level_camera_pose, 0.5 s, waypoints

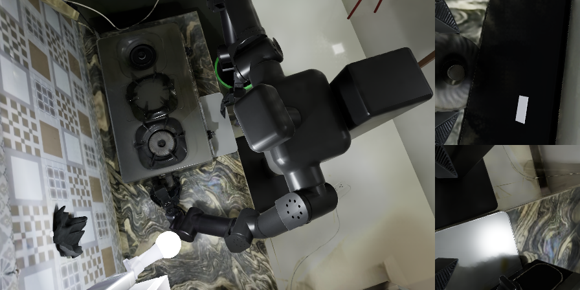R 89 1313 425, -2 79 -61, -100 1 4, 101. L -266 1392 133, -34 67 66, 89 0 46, 101. Camera 1394, 0 97 22, 100 0 0
R522828356498579439400501504101 L433848283466567566589500546101

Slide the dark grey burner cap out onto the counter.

R522828356498579438400501504100 L438846276466567566589500546060
